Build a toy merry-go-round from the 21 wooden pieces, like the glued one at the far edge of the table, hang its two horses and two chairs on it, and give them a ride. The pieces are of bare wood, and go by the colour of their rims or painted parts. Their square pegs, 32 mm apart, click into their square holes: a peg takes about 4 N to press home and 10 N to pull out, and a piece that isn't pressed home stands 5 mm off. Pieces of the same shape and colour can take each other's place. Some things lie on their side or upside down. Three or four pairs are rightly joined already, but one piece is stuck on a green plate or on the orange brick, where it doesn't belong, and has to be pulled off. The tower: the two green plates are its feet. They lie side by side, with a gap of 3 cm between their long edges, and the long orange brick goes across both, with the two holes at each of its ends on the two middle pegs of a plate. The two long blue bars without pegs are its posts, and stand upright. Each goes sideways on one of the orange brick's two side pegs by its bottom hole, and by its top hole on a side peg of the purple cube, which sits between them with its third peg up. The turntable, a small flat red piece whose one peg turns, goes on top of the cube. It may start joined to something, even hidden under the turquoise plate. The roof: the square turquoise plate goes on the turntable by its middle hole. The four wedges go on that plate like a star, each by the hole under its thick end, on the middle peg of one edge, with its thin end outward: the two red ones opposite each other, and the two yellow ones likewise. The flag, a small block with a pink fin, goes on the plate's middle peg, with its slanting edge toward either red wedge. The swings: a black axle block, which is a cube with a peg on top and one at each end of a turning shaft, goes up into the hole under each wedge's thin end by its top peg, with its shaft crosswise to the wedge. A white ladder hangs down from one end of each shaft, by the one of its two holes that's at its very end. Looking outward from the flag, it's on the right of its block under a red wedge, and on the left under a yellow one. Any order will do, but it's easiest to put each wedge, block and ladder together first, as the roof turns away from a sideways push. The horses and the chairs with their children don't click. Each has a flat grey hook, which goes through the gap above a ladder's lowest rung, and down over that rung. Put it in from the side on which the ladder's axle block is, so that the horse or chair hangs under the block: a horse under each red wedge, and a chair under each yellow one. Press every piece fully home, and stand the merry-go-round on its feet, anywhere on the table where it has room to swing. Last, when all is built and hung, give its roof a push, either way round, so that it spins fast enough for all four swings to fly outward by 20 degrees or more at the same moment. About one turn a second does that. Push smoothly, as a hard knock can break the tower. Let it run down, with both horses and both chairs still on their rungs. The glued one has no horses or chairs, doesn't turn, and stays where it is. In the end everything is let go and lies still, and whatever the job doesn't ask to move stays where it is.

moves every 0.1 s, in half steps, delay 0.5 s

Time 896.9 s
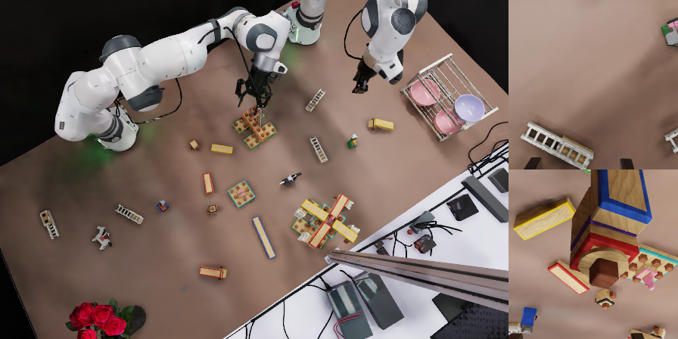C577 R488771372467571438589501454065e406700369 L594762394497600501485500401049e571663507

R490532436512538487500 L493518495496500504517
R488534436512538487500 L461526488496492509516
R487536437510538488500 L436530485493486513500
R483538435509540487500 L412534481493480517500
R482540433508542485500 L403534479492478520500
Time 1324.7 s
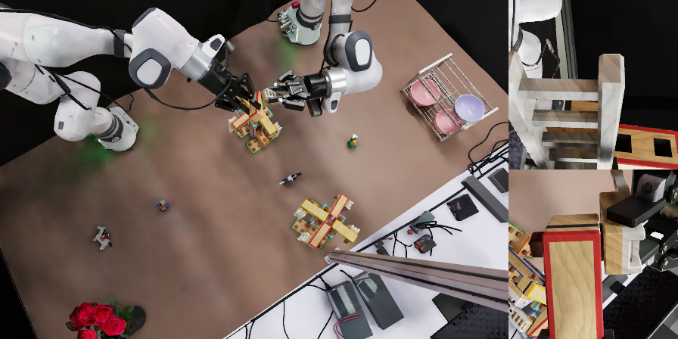C577 R497699340571561465570433525031e333663367 L505704355404491475526492404032e563666483

R496504493 L505494497
R496504493 L505494497
R496504493 L505494497
R496504493 L505494497
R496504493 L505494497
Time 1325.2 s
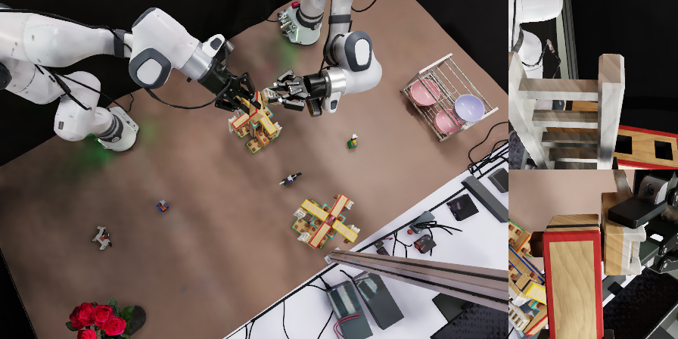C577 R497699341571560465570434528031e333663367 L505704355404491475526492404032e563666483

R496506493 L505494497
R496506493 L505494497
R495506494 L505494497
R495506494 L505496497
R495508494 L505496497
R495508494 L504498498
R495508494 L504498498
R495508494 L504498498
R496506497 L502500499
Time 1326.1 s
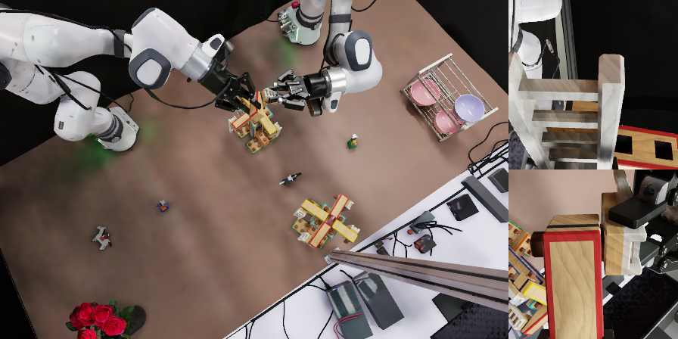C577 R497699340572560465569434528031e333663367 L505704355404491475526492404032e563666483

R498502501500500500490 L498504501
L498504501500502500517
L498504501500502500517
L498504501500502500517
L496506502500502500510
R501490502 L488512504
R503484501 L484516504
R502484499 L484518504
R504486498 L486516503
